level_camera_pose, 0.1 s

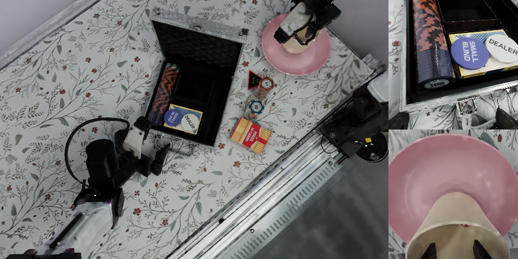R 282 677 436, 2 100 -3, -60 4 80, 37. L -119 749 151, 47 57 68, 86 -11 -50, 92. Camera 767, -1 97 23, 100 1 0
R570669359502600497440504580037 L470687288547557568586489450092

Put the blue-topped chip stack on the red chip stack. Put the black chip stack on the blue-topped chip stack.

R570657358501600500439501579039 L468684291544554572589487456092
